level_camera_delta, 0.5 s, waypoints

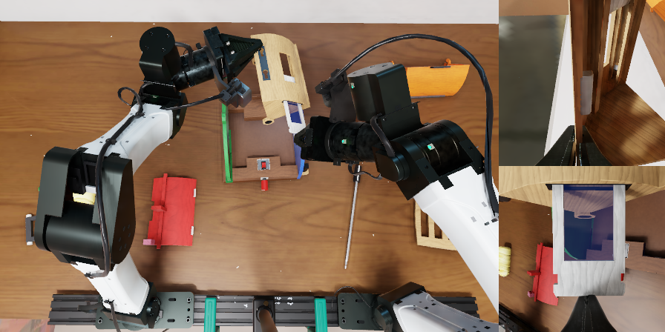R 88 540 233, -55 75 36, 83 54 13, 0. L 12 521 415, 92 -1 40, 0 100 1, 3. Camera 786, 0 95 32, 100 0 0

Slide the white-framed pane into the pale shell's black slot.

R498500520500501500500 L500500500500500500497
